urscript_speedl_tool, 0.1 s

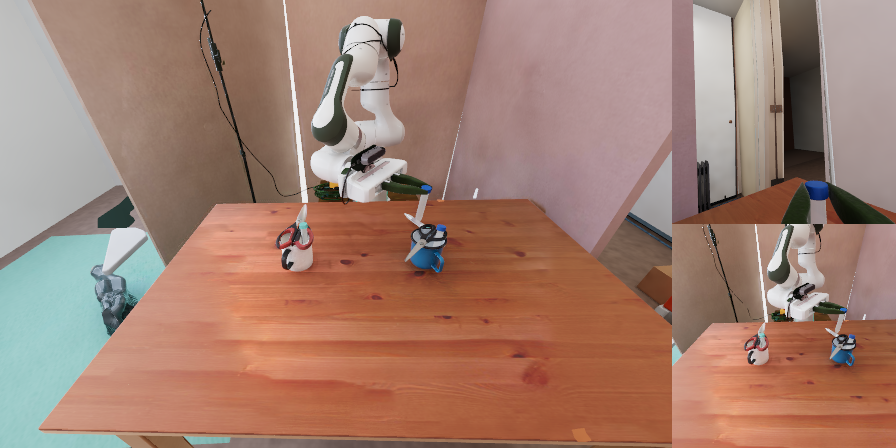R 198 275 547, 76 -2 -64, -64 6 -76, 21. Camera 490, -2 55 83, 100 4 0

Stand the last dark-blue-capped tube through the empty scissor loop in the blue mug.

speedl(in_tool([-0.010, -0.015, 0.006, 0.03, 0.06, -0.03]), a=5)
rq_move(255)
